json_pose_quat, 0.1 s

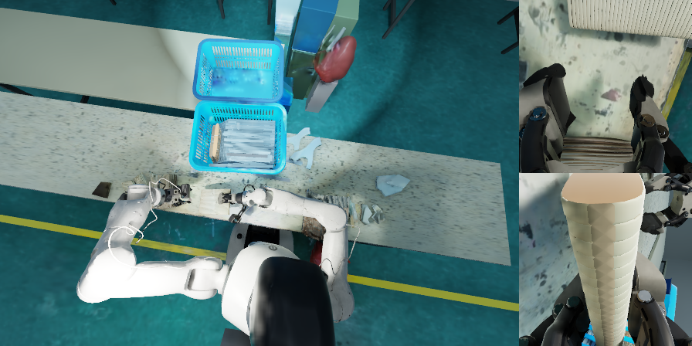R 282 291 117, -19 90 -39, 9 41 91, 22. L 273 473 100, 13 -48 -87, -97 -25 0, 54. Camera 299 81 1013, 17 3 -98, 15 -99 0
{"right": {"position": [0.282, 0.291, 0.117], "rotation": [0.103, 0.014, -0.835, -0.541], "gripper": 0.022}, "left": {"position": [0.273, 0.473, 0.100], "rotation": [0.156, 0.765, -0.591, 0.204], "gripper": 0.054}}

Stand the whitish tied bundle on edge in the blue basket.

{"right": {"position": [0.290, 0.257, 0.128], "rotation": [0.129, 0.010, -0.822, -0.555], "gripper": 0.000}, "left": {"position": [0.275, 0.479, 0.136], "rotation": [0.153, 0.777, -0.571, 0.217]}}
